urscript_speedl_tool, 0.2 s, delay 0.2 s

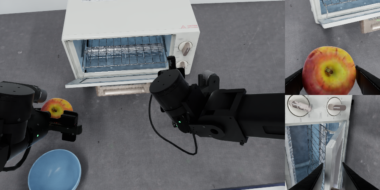R 58 469 370, -15 51 85, 10 86 -50, 26. L -192 456 268, 12 70 71, 98 1 -18, 68. Camera 605, 0 82 58, 100 0 0

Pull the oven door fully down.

speedl(in_tool([0.000, 0.103, 0.036, -0.19, 0.01, 0.00]), a=5) # right
rq_move(81) # right
speedl(in_tool([0.000, 0.000, 0.000, 0.00, 0.00, 0.00]), a=5) # left
rq_move(178) # left
